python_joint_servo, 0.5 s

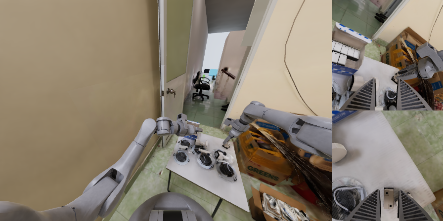R joints 17 -54 -75 -54 23 -50 58, 585 -469 62, 15 10 -98, 55 -83 0, 35. L joints 29 7 27 -104 -85 58 38, 544 -202 217, 44 -73 -52, -40 -68 62, 41. Base. Camera 39 26 686, 86 1 -50, 1 -100 -1
right.servo_j([0.291, -0.941, -1.317, -0.947, 0.406, -0.865, 1.013])
right.gripper.move(0.035)
left.servo_j([0.499, 0.118, 0.475, -1.815, -1.484, 1.012, 0.662])
left.gripper.move(0.041)
base.move(0.000, 0.000, 0.000)

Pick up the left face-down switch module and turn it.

right.servo_j([0.277, -0.906, -1.317, -0.886, 0.406, -0.827, 1.001])
right.gripper.move(0.037)
left.servo_j([0.499, 0.115, 0.472, -1.812, -1.485, 1.012, 0.663])
left.gripper.move(0.042)
